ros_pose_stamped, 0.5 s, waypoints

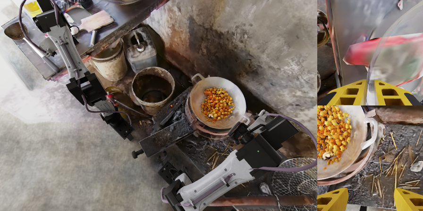R 272 -270 311, 49 0 -87, 3 -100 1, 48. L 81 553 312, 1 52 -85, 2 85 52, 6. Camera -30 -124 907, 27 25 -93, 68 -73 0
right_pose: {position: {x: 0.2716, y: -0.2704, z: 0.3109}, orientation: {x: 0.967, y: 0.017, z: 0.254, w: 0.003}}
right_gripper: {position: 0.0483}
left_pose: {position: {x: 0.0812, y: 0.5526, z: 0.3121}, orientation: {x: 0.010, y: 0.962, z: 0.271, w: 0.000}}
left_gripper: {position: 0.0063}

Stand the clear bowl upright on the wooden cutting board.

right_pose: {position: {x: 0.2715, y: -0.2707, z: 0.3112}, orientation: {x: 0.967, y: 0.016, z: 0.254, w: 0.005}}
right_gripper: {position: 0.0486}
left_pose: {position: {x: 0.0805, y: 0.5510, z: 0.3146}, orientation: {x: 0.011, y: 0.961, z: 0.278, w: 0.003}}
left_gripper: {position: 0.0000}
